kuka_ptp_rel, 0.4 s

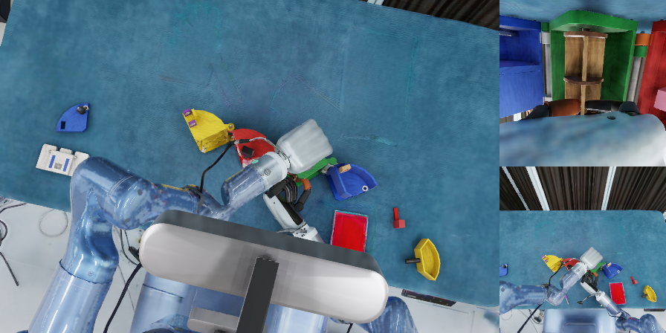R joints 40 -123 -4 -41 -96 80 252, 417 -74 96, 96 -28 -1, 28 96 -5, 3, tips 5 105 99, -7 113 129, -13 79 74, -29 85 66, -47 88 59. L joints -106 -87 6 -91 14 48 32, 429 -77 154, -12 -13 -98, 72 -70 1, 40, tips -1 98 118, 14 135 136, 23 76 92, 36 81 76, 55 87 71. Camera 216 -5 1103, 18 4 -98, 23 -97 0

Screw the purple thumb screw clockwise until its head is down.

R: GRIP(0.0)
L: PTP_REL {A1 0.06, A2 -0.01, A3 0.05, A4 0.00, A5 0.08, A6 -0.02, A7 -0.06}
L: GRIP(0.0)
L: SET_thumb({thumb_x -0.6, thumb_y 2.3, thumb_z -3.2})
L: SET_index({index_x 0.1, index_y -4.5, index_z -0.7})
